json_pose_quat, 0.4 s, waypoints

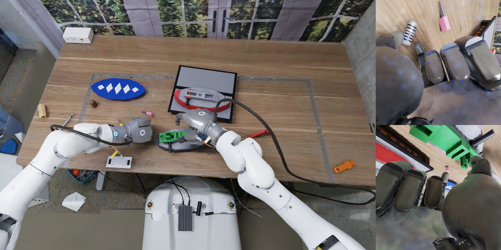R 438 28 119, -1 36 -93, -100 -5 -1, 48, tips -72 -135 228, -71 -195 229, -31 -144 132, -12 -150 119, 3 -158 114. L 485 197 10, 57 25 -79, 41 -91 0, 22, tips -65 149 220, -65 180 221, -29 146 128, -12 151 120, 5 160 111. Camera 121 -9 855, 42 1 -91, 0 -100 -2
{"right": {"position": [0.438, 0.028, 0.119], "rotation": [0.131, -0.713, 0.676, 0.131], "gripper": 0.048, "thumb": [-0.072, -0.135, 0.228], "index": [-0.071, -0.195, 0.229], "middle": [-0.031, -0.144, 0.132], "ring": [-0.012, -0.150, 0.119], "little": [0.003, -0.158, 0.114]}, "left": {"position": [0.485, 0.197, 0.010], "rotation": [0.068, -0.924, -0.198, -0.320], "gripper": 0.022, "thumb": [-0.065, 0.149, 0.220], "index": [-0.065, 0.180, 0.221], "middle": [-0.029, 0.146, 0.128], "ring": [-0.012, 0.151, 0.120], "little": [0.005, 0.160, 0.111]}}

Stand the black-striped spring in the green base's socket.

{"right": {"position": [0.438, 0.028, 0.118], "rotation": [0.131, -0.713, 0.676, 0.132], "gripper": 0.050, "ring": [-0.012, -0.150, 0.120]}, "left": {"position": [0.485, 0.198, 0.008], "rotation": [0.067, -0.923, -0.201, -0.320], "gripper": 0.000, "thumb": [-0.062, 0.154, 0.218], "index": [-0.062, 0.174, 0.219], "ring": [-0.012, 0.151, 0.121]}}
